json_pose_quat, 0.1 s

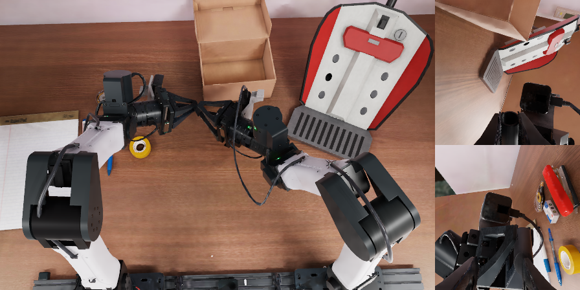R 385 48 155, 57 80 -18, -18 -9 -98, 33. L 409 75 133, 28 -91 -31, 32 -22 92, 12. Camera 18 25 913, 35 -1 -94, -3 -100 0
{"right": {"position": [0.385, 0.048, 0.155], "rotation": [0.620, -0.720, 0.265, -0.165], "gripper": 0.033}, "left": {"position": [0.409, 0.075, 0.133], "rotation": [0.588, 0.780, 0.215, 0.015], "gripper": 0.012}}

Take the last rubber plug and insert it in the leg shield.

{"right": {"position": [0.386, 0.048, 0.139], "rotation": [0.611, -0.726, 0.274, -0.158], "gripper": 0.034}, "left": {"position": [0.409, 0.075, 0.135], "rotation": [0.589, 0.779, 0.213, 0.016], "gripper": 0.005}}
